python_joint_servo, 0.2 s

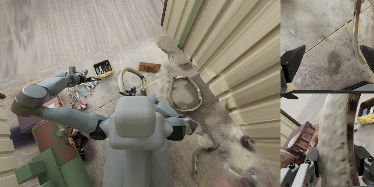R joints -55 58 -21 113 63 -22 1, 347 157 348, 36 88 -31, 63 -48 -61, 42. L joints 82 45 -4 -105 -133 23 32, 415 365 442, 33 -46 -83, -6 -88 46, 83. Camera -47 -21 1514, 31 1 -95, 2 -100 0
right.servo_j([-0.965, 1.014, -0.374, 1.972, 1.100, -0.382, 0.023])
right.gripper.move(0.042)
left.servo_j([1.425, 0.784, -0.065, -1.835, -2.324, 0.394, 0.563])
left.gripper.move(0.083)

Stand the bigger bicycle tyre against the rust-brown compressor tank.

right.servo_j([-0.935, 1.079, -0.421, 1.938, 1.070, -0.367, 0.048])
right.gripper.move(0.000)
left.servo_j([1.439, 0.805, -0.059, -1.834, -2.335, 0.379, 0.579])
